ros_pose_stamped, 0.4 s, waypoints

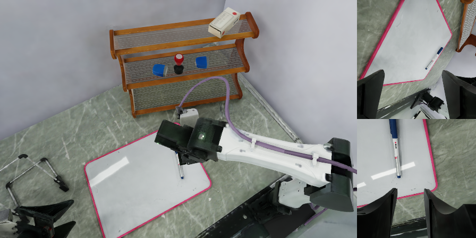R 267 -104 137, 29 -11 -95, -33 -94 1, 36. L 307 301 127, 53 -51 -68, 48 -47 74, 80. Camera 153 10 767, 36 -21 -91, -51 -86 0
right_pose: {position: {x: 0.2673, y: -0.1040, z: 0.1369}, orientation: {x: 0.974, y: -0.164, z: 0.156, w: 0.030}}
right_gripper: {position: 0.0359}
left_pose: {position: {x: 0.3066, y: 0.3010, z: 0.1270}, orientation: {x: 0.843, y: 0.356, z: 0.157, w: 0.370}}
left_gripper: {position: 0.0796}

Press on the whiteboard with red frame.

right_pose: {position: {x: 0.2665, y: -0.1047, z: 0.1400}, orientation: {x: 0.973, y: -0.164, z: 0.157, w: 0.028}}
right_gripper: {position: 0.0363}
left_pose: {position: {x: 0.3064, y: 0.3009, z: 0.1270}, orientation: {x: 0.844, y: 0.356, z: 0.157, w: 0.370}}
left_gripper: {position: 0.0797}
